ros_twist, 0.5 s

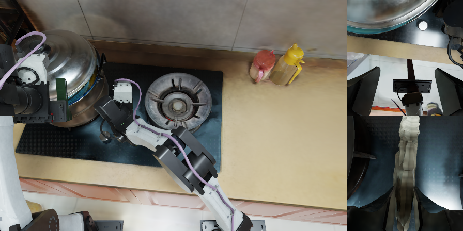R 430 156 35, 81 14 -57, 7 -99 -14, 25. L 270 275 314, 48 -1 -88, 2 -100 2, 87. Camera -19 -36 895, 44 0 -90, 0 -100 0

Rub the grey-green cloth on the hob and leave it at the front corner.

right_twist: {linear: {x: -0.046, y: 0.014, z: 0.016}, angular: {x: 0.06, y: -0.04, z: 0.00}}
right_gripper: {position: 0.000}
left_twist: {linear: {x: 0.000, y: 0.000, z: 0.000}, angular: {x: 0.00, y: 0.00, z: 0.00}}
left_gripper: {position: 0.087}
